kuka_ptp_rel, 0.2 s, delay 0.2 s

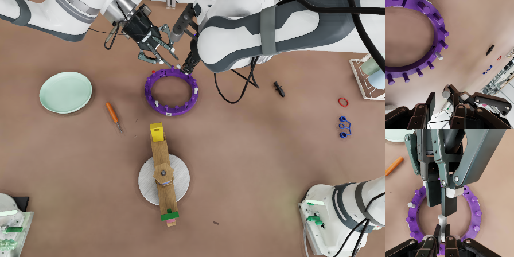R joints 58 17 -11 -121 28 157 -42, 446 -39 161, 14 36 -92, 92 -40 -1, 10. L joints -21 32 -16 -102 -58 125 -15, 463 4 180, -34 -74 -58, 48 -67 57, 31. Camera -3 7 706, 38 -11 -92, -4 -99 10

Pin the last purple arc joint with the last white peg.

R: GRIP(0.2)
L: PTP_REL {A1 -0.33, A2 0.30, A3 -0.09, A4 0.08, A5 -0.19, A6 0.44, A7 0.06}
L: GRIP(30.5)
